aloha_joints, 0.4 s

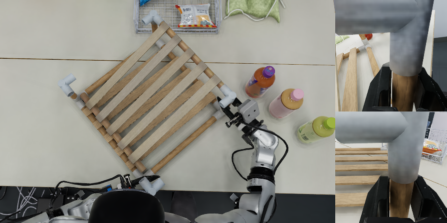R joints -24 -40 5 34 40 -14 54, 353 -207 94, 77 63 -8, 63 -77 0, 18. L joints 0 53 -57 -27 5 -21 3, 118 -27 79, 37 -92 -8, -89 -33 -33, 19. Camera 75 -54 947, 26 0 -96, 1 -100 0
[0.007, 0.931, -0.998, -0.480, 0.095, -0.362, 0.051, 0.23, -0.422, -0.695, 0.080, 0.590, 0.699, -0.237, 0.935, 0.22]

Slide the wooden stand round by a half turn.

[-0.047, 0.884, -1.076, -0.486, 0.084, -0.296, 0.020, 0.14, -0.488, -0.677, 0.092, 0.661, 0.686, -0.230, 0.937, 0.07]
